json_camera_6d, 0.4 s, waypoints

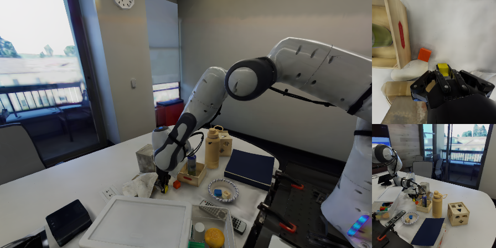R -112 339 816, 1 93 37, -39 35 -85, 31. Camera 625, -2 -93 -36
{"arm": {"position": [-0.112, 0.339, 0.816], "rotation": [0.919, 0.137, -0.368, -0.393, 0.346, -0.852], "gripper": 0.031}}

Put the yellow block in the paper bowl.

{"arm": {"position": [-0.065, 0.299, 0.795], "rotation": [0.975, 0.071, -0.212, -0.223, 0.365, -0.904], "gripper": 0.000}}
